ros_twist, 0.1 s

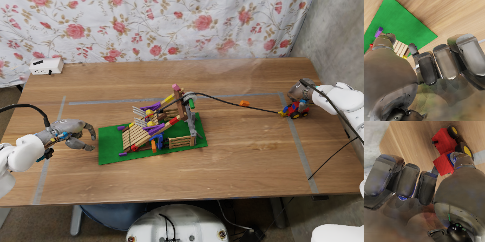R 650 -547 66, 8 -48 -87, -99 -14 -1, 25, tips -44 -147 239, -42 -182 240, -19 -148 138, 2 -149 134, 22 -157 126. L 492 297 103, -6 -20 -98, 99 13 -9, 29, tips -72 149 226, -71 187 226, -35 155 127, -17 158 124, 2 165 116. Camera 33 -8 896, 56 -3 -83, -6 -100 0

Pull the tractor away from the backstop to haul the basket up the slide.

right_twist: {linear: {x: 0.006, y: -0.035, z: 0.000}, angular: {x: 0.00, y: 0.00, z: 0.00}}
right_gripper: {position: 0.000}
right_thumb: {thumb_x: 0.000, thumb_y: 0.000, thumb_z: 0.000}
right_index: {index_x: 0.000, index_y: 0.000, index_z: 0.000}
right_middle: {middle_x: 0.000, middle_y: 0.000, middle_z: 0.000}
right_ring: {ring_x: 0.000, ring_y: 0.000, ring_z: 0.000}
right_little: {little_x: 0.000, little_y: 0.000, little_z: 0.000}
left_twist: {linear: {x: 0.000, y: 0.000, z: 0.000}, angular: {x: 0.00, y: 0.00, z: 0.00}}
left_gripper: {position: 0.030}
left_thumb: {thumb_x: 0.000, thumb_y: 0.000, thumb_z: 0.000}
left_index: {index_x: 0.000, index_y: 0.000, index_z: 0.000}
left_middle: {middle_x: 0.000, middle_y: 0.000, middle_z: 0.000}
left_ring: {ring_x: 0.000, ring_y: 0.000, ring_z: 0.000}
left_little: {little_x: 0.000, little_y: 0.000, little_z: 0.000}
